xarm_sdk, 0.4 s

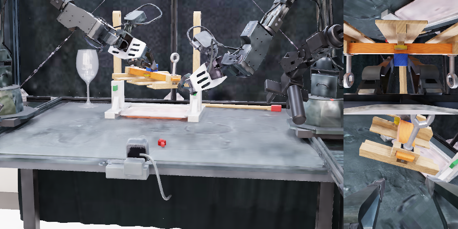R -35 -91 147, 67 69 -28, 74 -61 29, 52. L 65 29 177, 66 -58 -48, 67 74 3, 24. Camera -1398 -212 321, 97 12 -19, 12 -99 1
right.set_servo_cartesian([-35.0, -91.5, 146.5, 134.4, -66.3, 93.9])
right.set_gripper_position(839)
left.set_servo_cartesian([64.9, 29.1, 177.2, 176.1, 61.1, 134.3])
left.set_gripper_position(387)

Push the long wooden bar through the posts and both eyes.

right.set_servo_cartesian([30.6, -114.2, 145.0, 143.9, -61.0, 92.3])
right.set_gripper_position(758)
left.set_servo_cartesian([75.5, 28.4, 218.1, 177.4, 62.5, 146.7])
left.set_gripper_position(0)
